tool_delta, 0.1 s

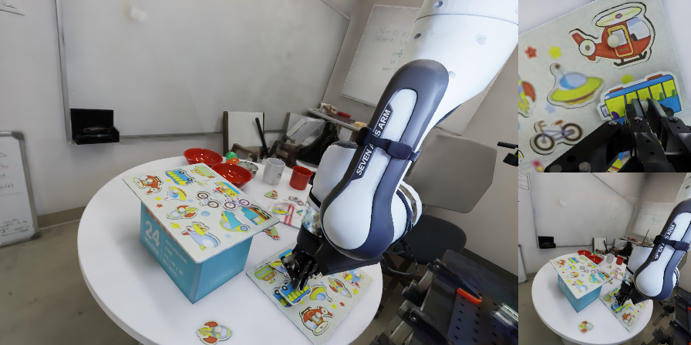R 199 439 406, 2 100 -2, -92 2 -39, 11. Camera 485, 10 42 90, 97 -24 0

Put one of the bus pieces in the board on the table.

R491506511498497496489
